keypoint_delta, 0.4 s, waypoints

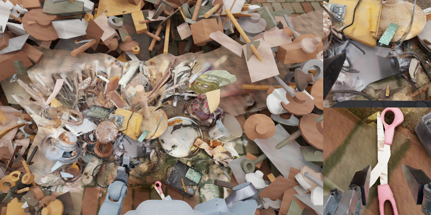R 23 1469 88, -30 87 40, 80 1 60, 44. L -204 1318 358, 12 56 82, 99 -2 -13, 101. Camera 1551, 0 88 47, 100 0 0

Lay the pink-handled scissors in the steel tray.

R471560533507509485514507491
